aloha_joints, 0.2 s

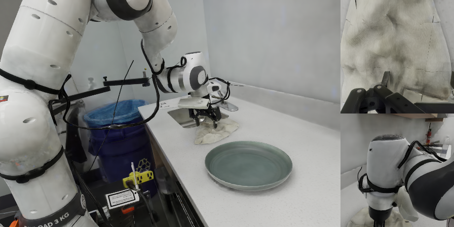R joints 16 35 17 -110 -16 152 7, 556 362 20, 11 9 -99, -60 80 1, 86. Camera 187 -449 404, 23 92 -31, 94 -30 -16
[0.287, 0.609, 0.288, -1.918, -0.280, 2.649, 0.117, 0.98]

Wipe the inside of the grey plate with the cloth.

[0.305, 0.629, 0.267, -1.910, -0.291, 2.656, 0.152, 0.51]
